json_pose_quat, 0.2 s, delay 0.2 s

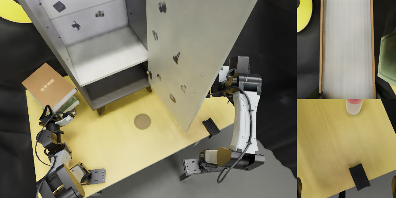R 272 -356 303, 45 0 -89, -3 -100 -2, 98. L 304 437 217, 97 24 8, 11 -11 -99, 40. Camera -122 -19 971, 50 -3 -87, -10 -100 -2
{"right": {"position": [0.272, -0.356, 0.303], "rotation": [0.006, -0.972, 0.015, -0.233], "gripper": 0.098}, "left": {"position": [0.304, 0.437, 0.217], "rotation": [0.548, -0.561, 0.383, -0.488], "gripper": 0.040}}

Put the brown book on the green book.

{"left": {"position": [0.319, 0.467, 0.233], "rotation": [0.590, -0.539, 0.399, -0.450], "gripper": 0.029}}
